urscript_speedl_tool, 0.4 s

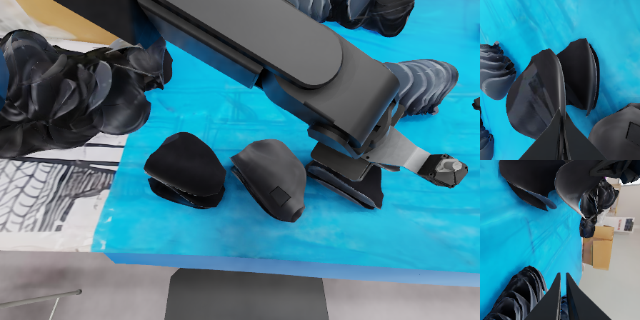R 423 271 271, -88 45 17, -43 -89 13, 6. L 187 287 182, 51 83 23, -52 51 -69, 2. Base. Camera 451, 0 86 50, 100 0 0

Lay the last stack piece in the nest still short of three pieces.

speedl(in_tool([0.000, 0.000, 0.000, 0.00, 0.00, 0.00]), a=5) # right
rq_move(239) # right
speedl(in_tool([0.049, 0.037, 0.033, -0.02, 0.16, 0.36]), a=5) # left
rq_move(255) # left
set_base([0.000, 0.000, 0.000])
